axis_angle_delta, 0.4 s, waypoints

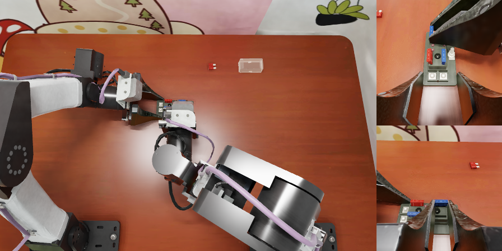R 315 10 44, 99 -2 -10, -1 -100 3, 18. L 314 71 18, -2 -97 -24, -100 1 2, 48. Camera 103 -9 675, 24 0 -97, 1 -100 0

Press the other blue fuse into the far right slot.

right position: -0.1 0.1 -0.6; rotation: 0.93 -0.30 -0.21 0.5; gripper: 0.3
left position: -0.2 -0.1 -0.1; rotation: 0.70 -0.57 -0.43 0.7; gripper: 3.8
